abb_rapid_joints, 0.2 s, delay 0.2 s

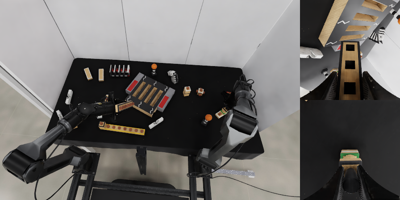R joints -27 98 -67 -6 58 34, 297 -470 80, 6 -13 -99, -84 -55 2, 16. L joints -25 60 -34 -60 29 -61, 234 105 176, 47 -68 -56, 82 11 56, 31. Camera -158 -24 922, 50 0 -87, 3 -100 2
T_ROB_R: MoveAbsJ [-26.9,97.7,-67.5,-5.9,57.8,33.6], vmax, fine, tool0;
T_ROB_R: g_MoveTo 16.4;
T_ROB_L: MoveAbsJ [-25.1,60.3,-33.7,-60.3,28.5,-60.9], vmax, fine, tool0;
T_ROB_L: g_MoveTo 30.7;

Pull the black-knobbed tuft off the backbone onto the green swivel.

T_ROB_R: MoveAbsJ [-27.0,97.7,-66.9,-5.9,56.7,33.6], vmax, fine, tool0;
T_ROB_R: g_MoveTo 0.0;
T_ROB_L: g_MoveTo 0.0;
